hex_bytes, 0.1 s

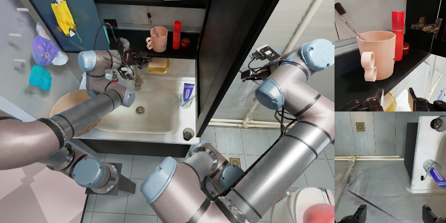R 375 575 455, 1 89 45, -100 -3 7, 88. L -85 642 639, 70 46 55, 62 0 -79, 42. Camera 994, 2 89 46, 100 -2 0

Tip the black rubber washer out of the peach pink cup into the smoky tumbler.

80080080080080080000085179A7F47C9807818854
